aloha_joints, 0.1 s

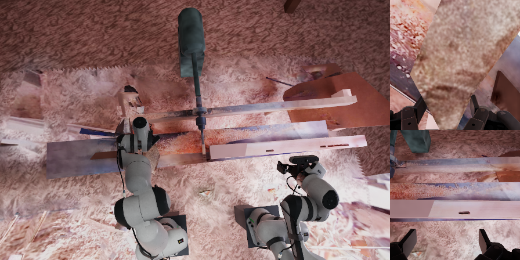R joints -7 -64 -5 -160 0 123 -10, 342 -359 396, 47 0 -88, -1 -100 0, 90. L joints 13 27 -5 -117 12 136 138, 556 402 50, -14 9 -99, -64 75 16, 66. Camera 320 181 1585, 18 -7 -98, -9 -99 6
[0.228, 0.472, -0.089, -2.034, 0.218, 2.381, 2.410, 0.74, -0.115, -1.122, -0.096, -2.795, -0.007, 2.142, -0.169, 1.00]

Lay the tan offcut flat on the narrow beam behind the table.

[0.242, 0.441, -0.103, -2.064, 0.197, 2.380, 2.432, 0.29, -0.115, -1.122, -0.096, -2.795, -0.007, 2.142, -0.169, 1.00]
